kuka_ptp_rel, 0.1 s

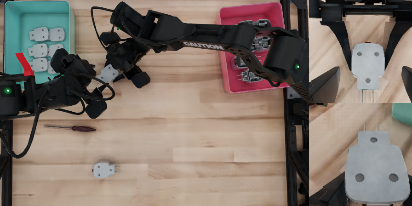R joints -23 145 104 -13 -44 -44, 114 115 25, -48 67 -57, 81 59 1, 42. L joints 8 79 36 -11 -18 -24, 94 142 90, 38 -52 -76, -80 -60 1, 57. Camera -3 3 700, 4 -2 -100, -1 -100 2

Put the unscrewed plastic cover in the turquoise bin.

R: GRIP(34.7)
L: PTP_REL {A1 -0.06, A2 -0.32, A3 -0.03, A4 -0.39, A5 -0.05, A6 -0.06}
L: GRIP(57.7)
